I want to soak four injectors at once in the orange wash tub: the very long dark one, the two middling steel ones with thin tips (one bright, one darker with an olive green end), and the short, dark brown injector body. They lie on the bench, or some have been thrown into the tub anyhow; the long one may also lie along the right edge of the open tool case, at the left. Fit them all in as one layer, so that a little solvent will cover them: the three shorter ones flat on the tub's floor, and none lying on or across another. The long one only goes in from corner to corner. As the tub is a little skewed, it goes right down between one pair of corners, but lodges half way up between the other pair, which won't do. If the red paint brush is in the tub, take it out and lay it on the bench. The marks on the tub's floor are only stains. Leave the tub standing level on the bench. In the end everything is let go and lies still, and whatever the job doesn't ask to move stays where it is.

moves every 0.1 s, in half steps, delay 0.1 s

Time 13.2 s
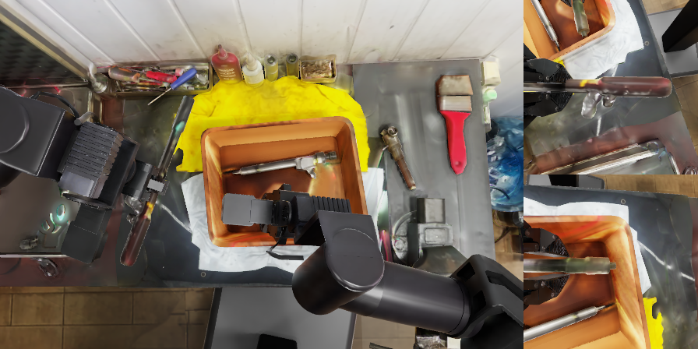C582 R491705255466594504510500600026e576645210 L442682267499600499406500533010e383600228

R502524496
R502524496
R500516497500502500514
R500508497500502500509
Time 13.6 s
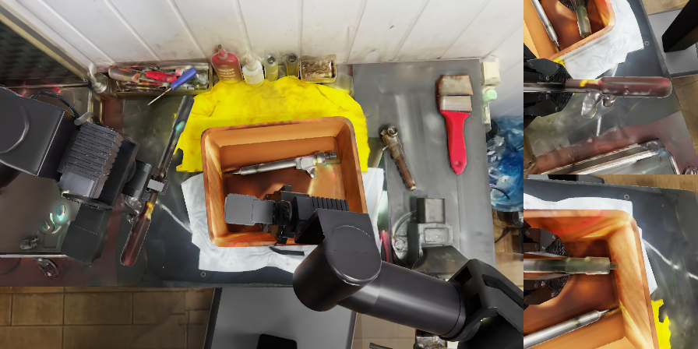C582 R491710255466594504511500599026e575646207 L442682267499600499406500533010e383600228

R499504496500500500507
R502506493
R502506493
R502506493
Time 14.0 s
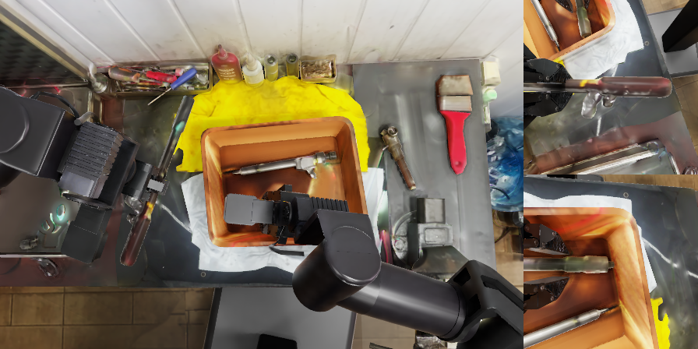C582 R491710255466594505511499599034e575647207 L442682267499600499406500533010e383600228

R503504495
R503502497
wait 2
R500486500
R500472500
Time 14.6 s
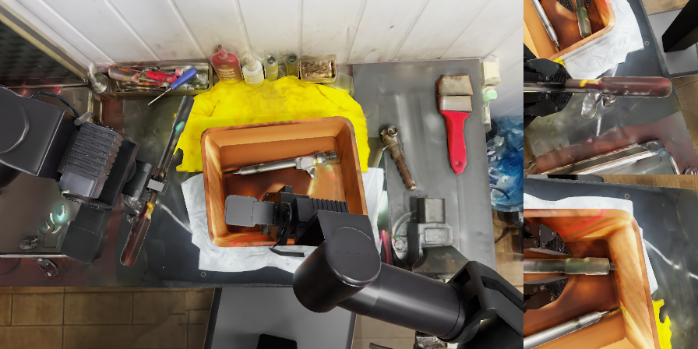C582 R491710254466594504511500599034e575646208 L442682267499600499406500533010e383600228

R500436503
R498410504
R509404540503490500500
R519410571503480497500
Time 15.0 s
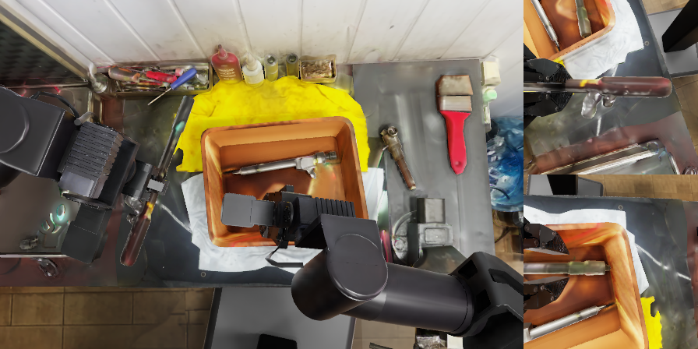C582 R491696254466594501507502600034e577639214 L442682267499600499406500533010e383600228

R542448615505474493512
R549482638505468493512
R549528614502478493509
R537552582503488495500
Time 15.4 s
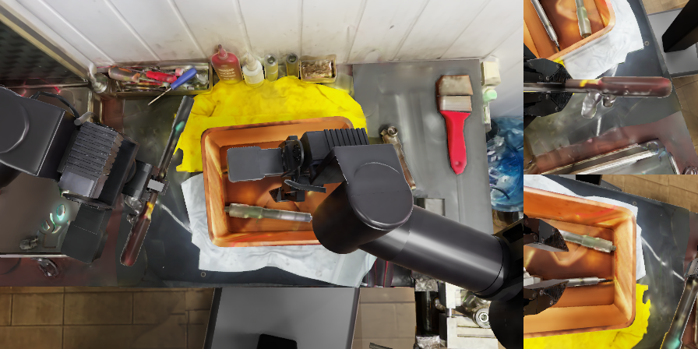C582 R498691274469595496489500599044e579629223 L442682268499600499406500533010e383600228

R515554535500492497500
R506542510
R497522500
R499508498
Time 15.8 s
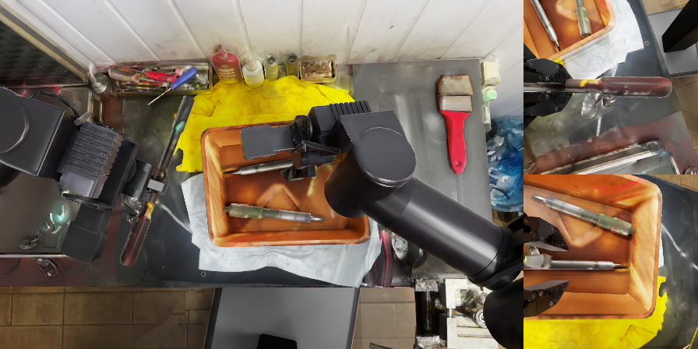C582 R501700281471596495484501599045e577628224 L442682268499600499406500533010e383600228

hold
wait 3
R498514501
R501530502
R502540499
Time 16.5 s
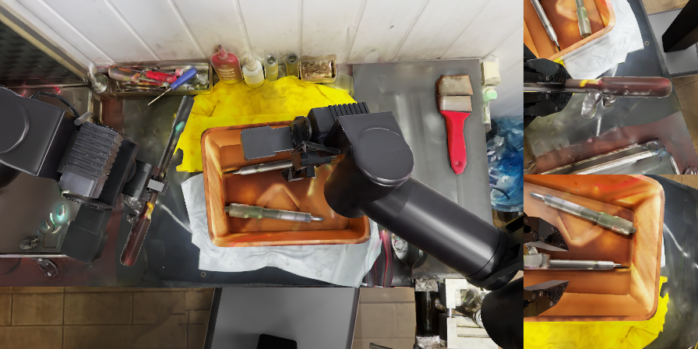C582 R501703282471595495484500599045e576630223 L442682268499600499406500533010e383600228

R500542497
R499538496
R500534497
R500522497500500500460
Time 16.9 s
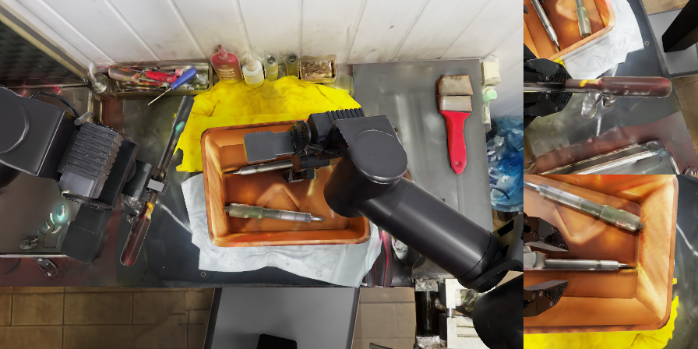C582 R501709282471595495484500599045e575632222 L442682268499600499406500533010e383600228

R500510497500500500460
R499502498500500500465
R500500500500500500479e502492506
R500500500500500500479e502492506
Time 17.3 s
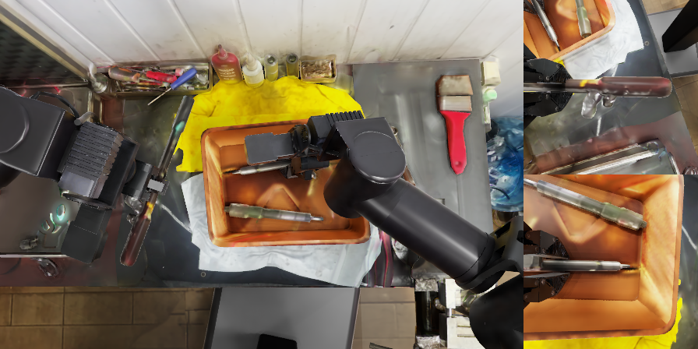C582 R501711281470595495484500599022e575632222 L442682268499600499406500533010e383600228

R503500500499500498479
R501488502
R501476502
R498452510501510502490
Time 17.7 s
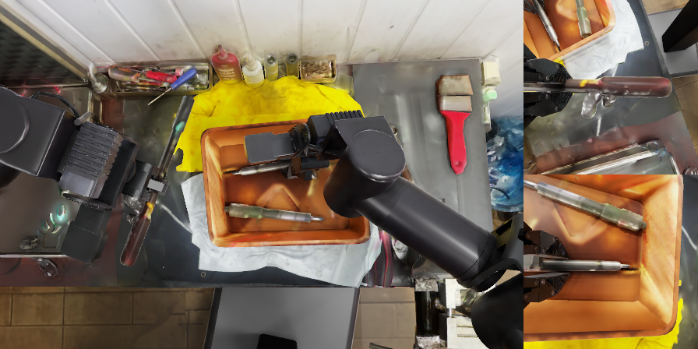C582 R502710281472596494484501599022e575631223 L442682268499600499406500533010e383600228

R497430518503518503490
R497438530503530503490
R498458537501538502490
R494474527501530502490
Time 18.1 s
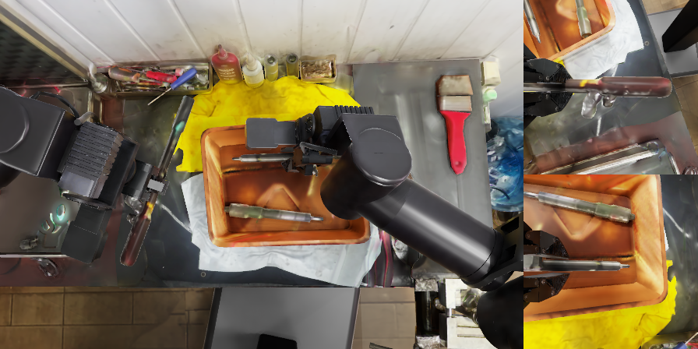C582 R503701285471596500502501600022e575630223 L442682268499600499406500533010e383600228

R490480516501518502490
R492488509501508502490
R491492505
R495494504
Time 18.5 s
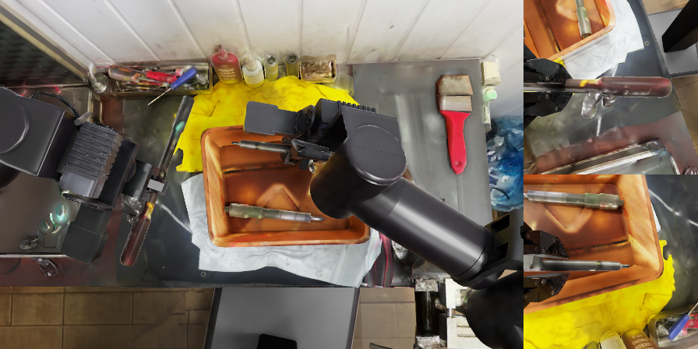C582 R502699287471596503514501599022e573630224 L442682268499600499406500533010e383600228

R497494503
R495494504
R495494504
R497494503
R498494501
R498496501
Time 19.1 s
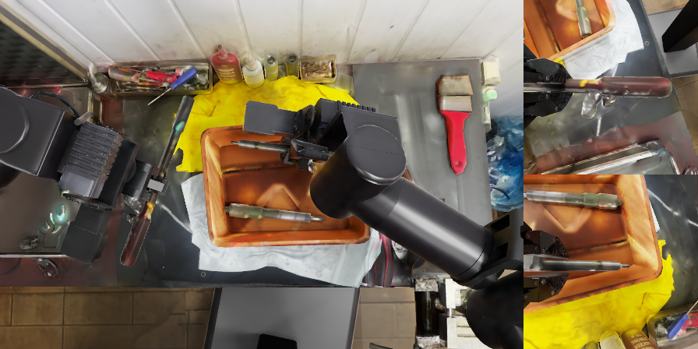C582 R502699287471596504514500599022e573630224 L442682268499600499406500533010e383600228

hold
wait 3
R500512500
R501524502
R500540497
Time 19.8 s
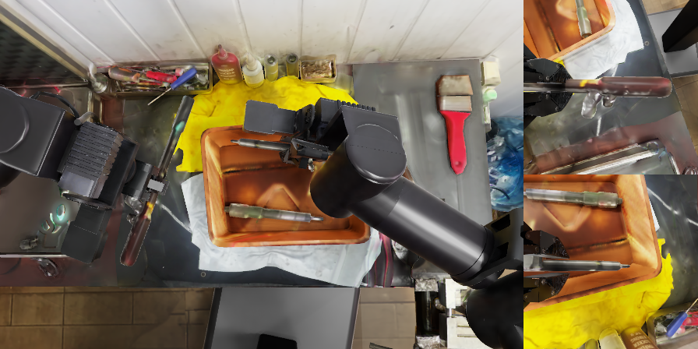C582 R502700288471596504514500599022e573630224 L442682268499600499406500533010e383600228

R499548496
R498542494
R498534494
R498528494
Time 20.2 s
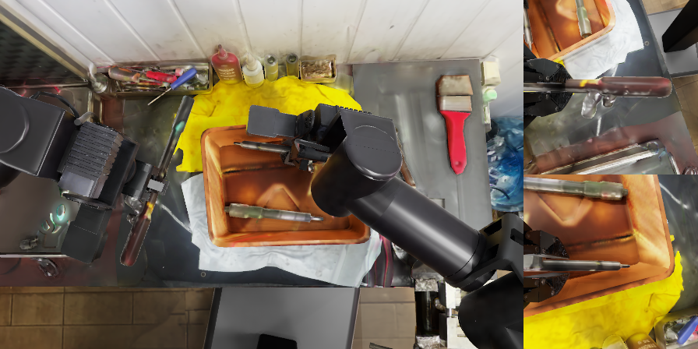C582 R502708288471595504514500599022e571633222 L442682268499600499406500533010e383600228

R498526494
R498516494500500500514
R496508495500498500509e504494505
R496504495500498500507e505492506
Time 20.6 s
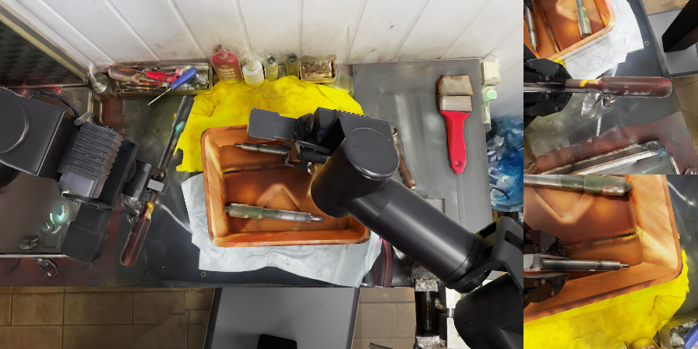C582 R502710288470595504514500599025e571634222 L442682268499600499406500533010e383600228

R507506499
R507508496
R505508496
R505506496
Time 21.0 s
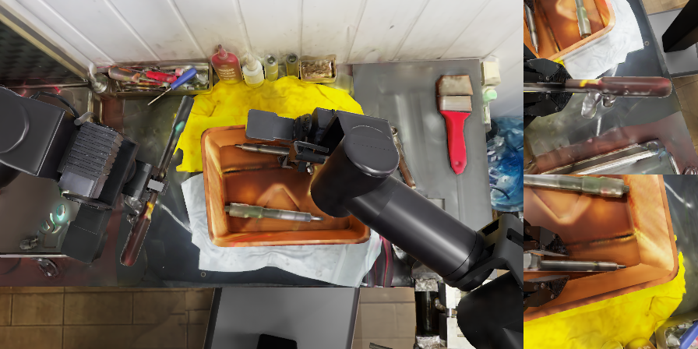C582 R501710288470595505513499599029e571633222 L442682268499600499406500533010e383600228

R503504497
R502504499
R500502497
hold
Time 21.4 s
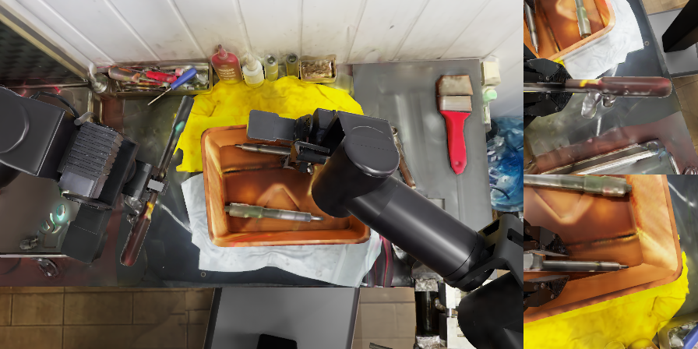C582 R502711288471595504514500599029e571633222 L442682268499600499406500533010e383600228

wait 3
R499486498
R500472500
R498440501
R498416504
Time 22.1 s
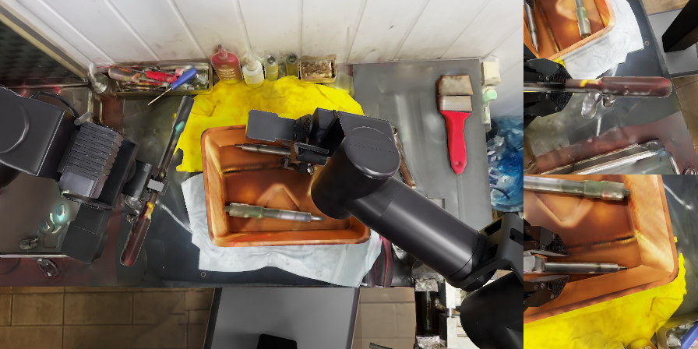C582 R502706287471596503514501599029e573630224 L442682268499600499406500533010e383600228

R514402507502484496500
R532400506501468492500
R562438510504448483517
R576476508506434479517
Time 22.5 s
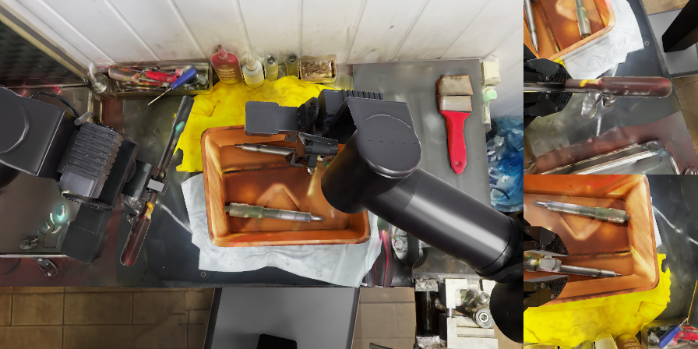C582 R506690286474597498496501600031e578622227 L442682268499600499406500533010e384600228

R589498505509430476512 L507500499500506500490
R587498506510430478500 L516500500500514500490
R583498504511432480500 L535504504500530500490
R583498504514432480500 L549506505500542500490
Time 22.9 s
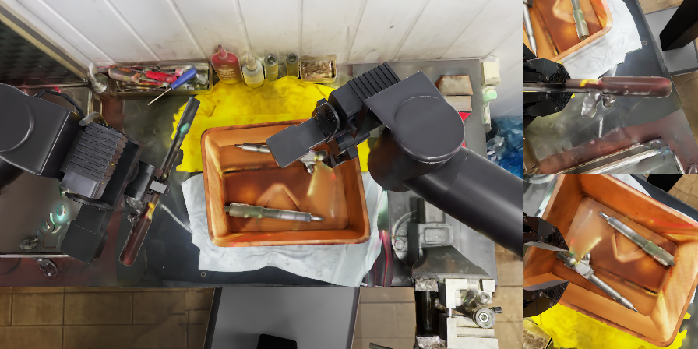C582 R523689286493600496442499581045e588611228 L444682268499600499410500543010e387602232

R584498501517430483500 L565506504499552498490
R582496503518430484500 L572506506502558499490
R582496503519432486500 L578506507502560499490
R579494503521430490500 L581506504499562498490
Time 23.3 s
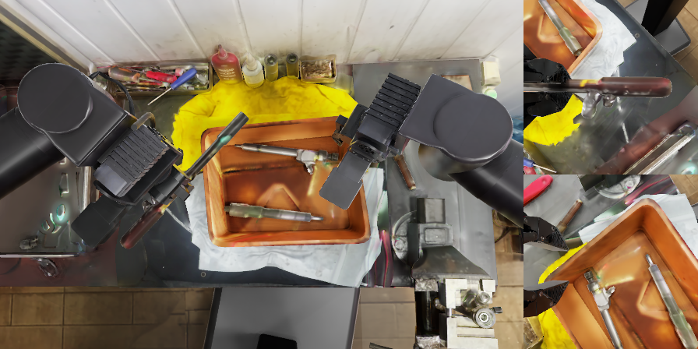C582 R539690286503600508409499541045e597604225 L457683268498600499434500575010e398605242

R579496500520430493500 L579506505499562498490
R579494500520432496500 L581506504500562497490
R578504498521432500500e553486457 L576498514504568499491e571418554
R579514500523432502500e554496450 L583496516506576500490e576428548
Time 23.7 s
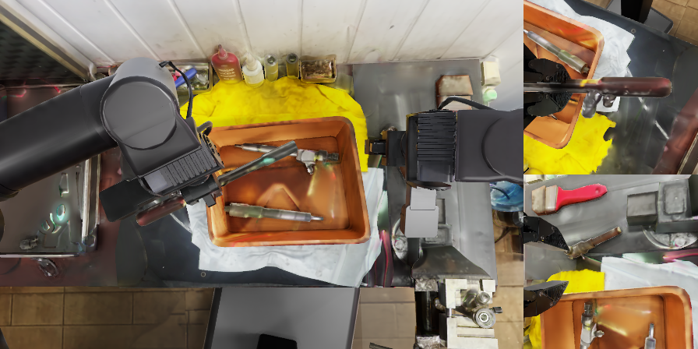C582 R555690287496597525401500488045e606600219 L470686268500600498465502594010e411601252

R554548495513454502500 L588496513504580502491e578440541
R529572493506476500500 L594496508503584500490e578432535
R508566491501488502500 L597498505503586500490e579418529
R505548490 L590500503501588502490e581412522
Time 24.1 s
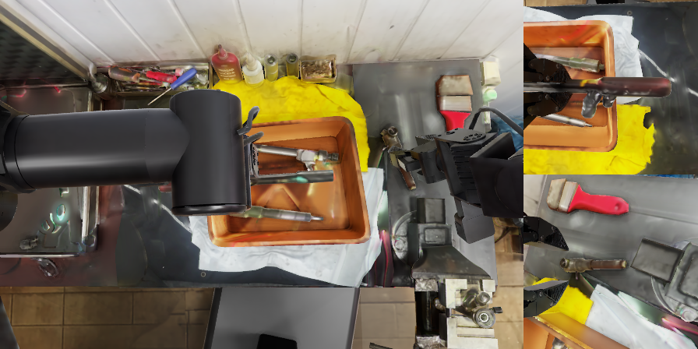C582 R562701286488595530407500464045e611602214 L485687270502600499509501600010e423590258

R502520499 L569500503503576503491e570426513
R500506500 L546500507504554505491
L532500506503534503491
L522500504501522502491
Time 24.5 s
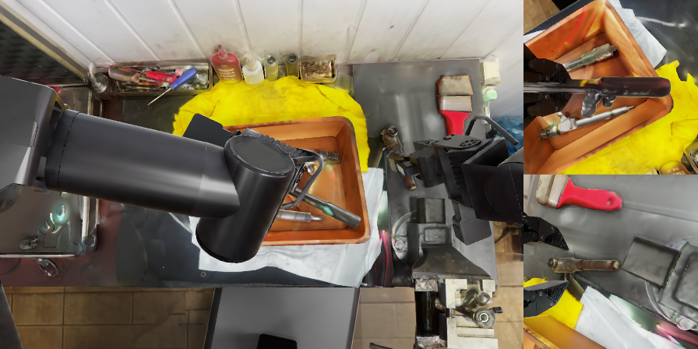C582 R563704286488595530406500465045e611603213 L498687270500600499549501587010e433580260

L508502503501510502491
L503500503
hold
hold
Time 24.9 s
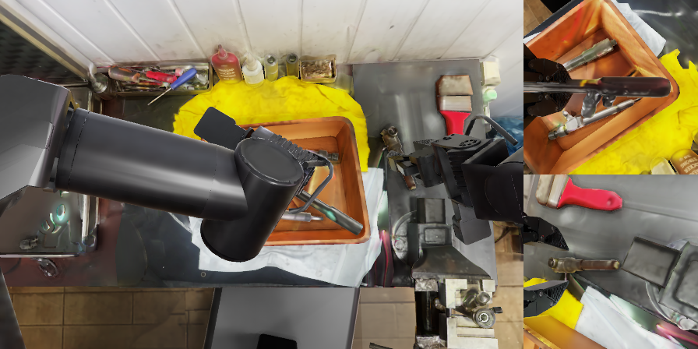C582 R563704286488595530407500465045e611603213 L499687271500600499553501585010e436579261

hold
L500514503
L497528503
L496560498
L496582495
R502514496 L495586491
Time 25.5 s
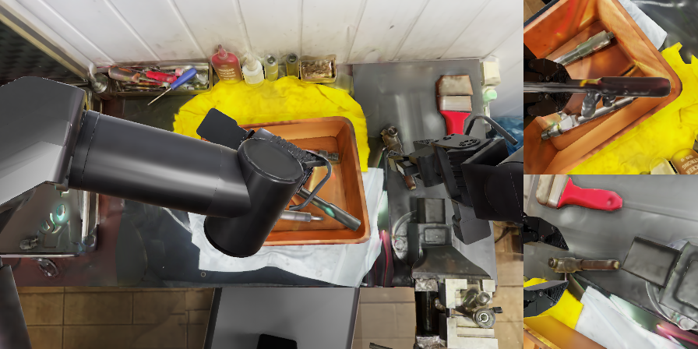C582 R563704286488595530407500465045e611604213 L499695272500600501553499585010e437582261

R506528492 L496578490
R506542489 L499556490
R505546490 L499540490
R502542493 L500530494
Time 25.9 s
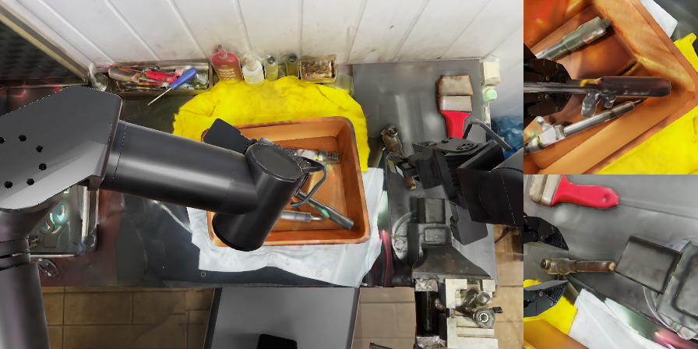C582 R564710286488594531407500464045e611606213 L498708272499600500553500585010e440591262

R499536493 L502528496
R500522494499500498460 L500518494500500500518
R499512496499500498460 L500510494499500498518
R500504497500500500464 L499504496499500498515
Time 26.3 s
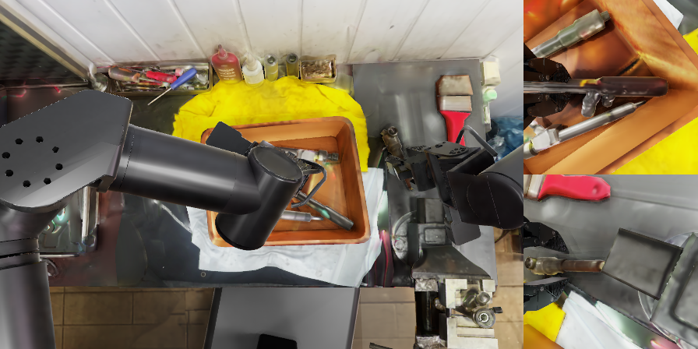C582 R563714285488595530407500464025e610608213 L498711272500600501553500585021e440593262

R503504497500500500476 L499504496500500500507
R503504497500500500476 L500504494
R503504497500500500476 L500504494
R503504497 L500502494
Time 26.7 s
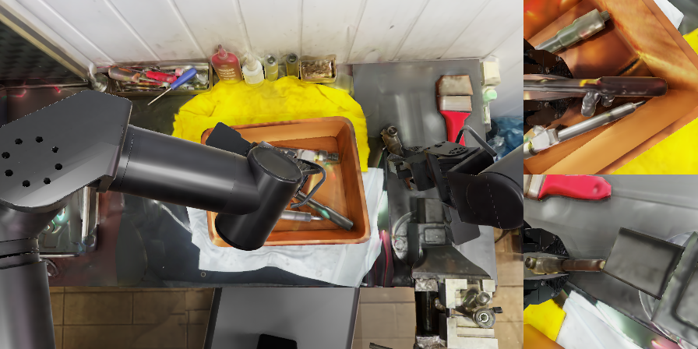C582 R563714285488595530407500464025e610608213 L498712272500600501553499585027e440594262

R502504496
R502504496
R503504497
R503504497
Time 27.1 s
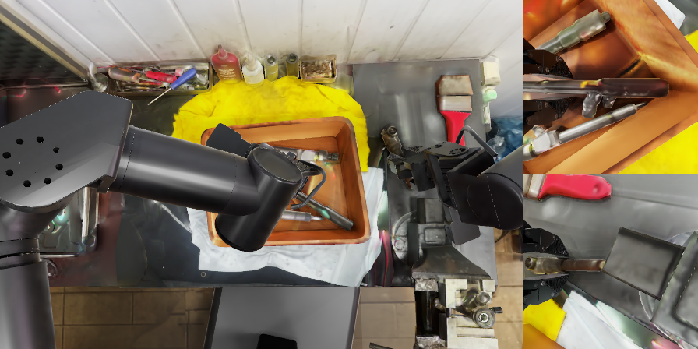C582 R563714285488594531407500464025e610608213 L498712271500600501553500585027e440593262

R503504497
R503504497
R502504496
R502504496
R503490497 L500486500
R503478497 L500472500
R500444500 L501438504
R498412510 L501412507
R490382516504498502490 L481392511
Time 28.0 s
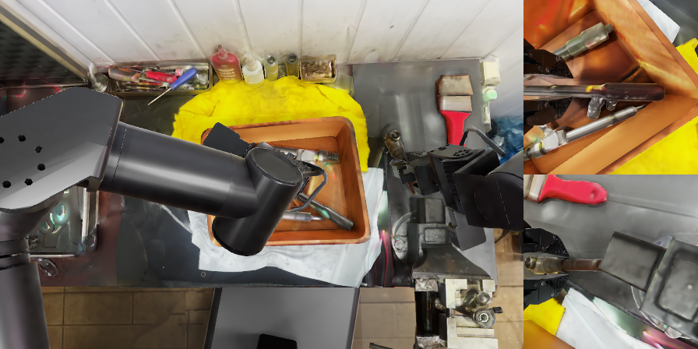C582 R564709282489595528407499464025e611605212 L498704270499600499553501585027e438589261

R486368515506496500490 L457384508
R434404507506482500490 L413414507502500499540
R390450495506470500490 L382446505503502497540
R360482476501462502490 L359466496501500502533
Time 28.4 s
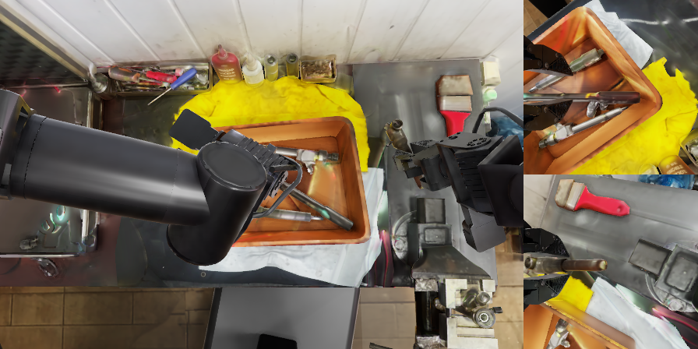C582 R556691283487595529410500457025e612598214 L486686270500600500555500584045e424575257

R364490475501464502490 L362464493500500500515
R367492478501464502490e439518548 L364464494502500499506
R365492477501464502490e431518549 L363464495
R361492475500464503490 L384468495
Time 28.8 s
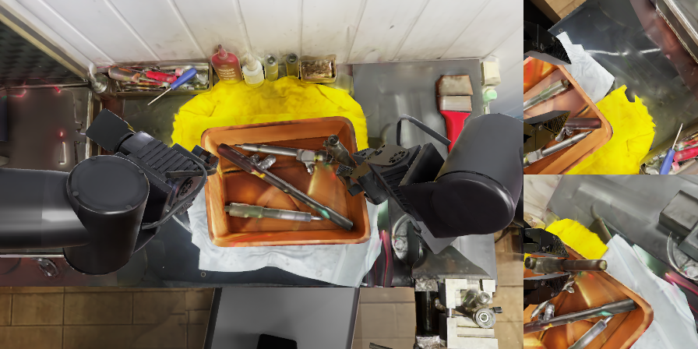C582 R529690277480595524424500435025e600600224 L458680267499600499557501582069e398569242

R363492474501464502490 L404470499502498499500e416502395
R365492477501464502490 L436478500e447500424
R368494477501464502490 L459482504
R388492481503470500490 L481488506
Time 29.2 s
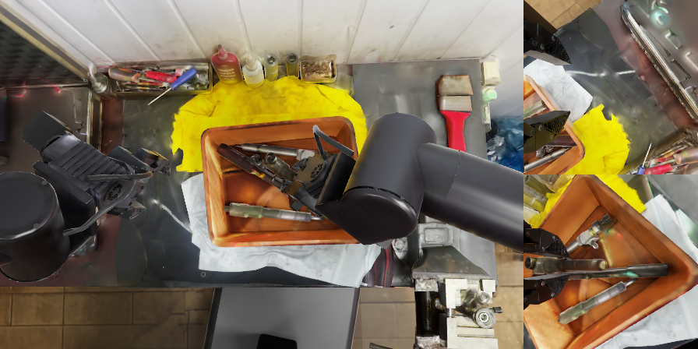C582 R502690271473595518443499418025e584601233 L440676266499600499557501582069e383569224

R405492482501476502490 L495494504
R434492491501484502490 L500496503e506484500
R456494496500490500490 Le507482502
R480494501 L497498503
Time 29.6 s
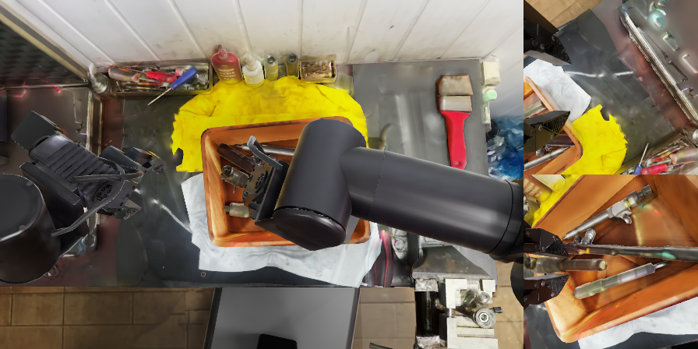C582 R485690268471595514456499410025e570600237 L439675266500600500556500583069e382569222

R493494504
R498494504
R497494503
R497492503
R498494504
